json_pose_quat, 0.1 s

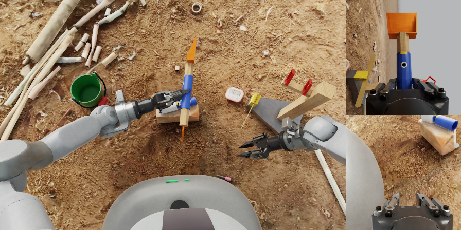R 297 -230 157, -8 67 -74, 86 -34 -39, 35. L 483 -29 291, 30 -95 0, 0 0 100, 32. Camera 148 25 1255, 26 0 -97, -2 -100 0
{"right": {"position": [0.297, -0.230, 0.157], "rotation": [0.329, -0.804, -0.474, -0.145], "gripper": 0.035}, "left": {"position": [0.483, -0.029, 0.291], "rotation": [0.699, 0.698, 0.109, 0.109], "gripper": 0.032}}

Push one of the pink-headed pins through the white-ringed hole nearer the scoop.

{"right": {"position": [0.295, -0.253, 0.140], "rotation": [0.280, -0.789, -0.530, -0.137], "gripper": 0.034}, "left": {"rotation": [0.699, 0.698, 0.108, 0.110], "gripper": 0.000}}
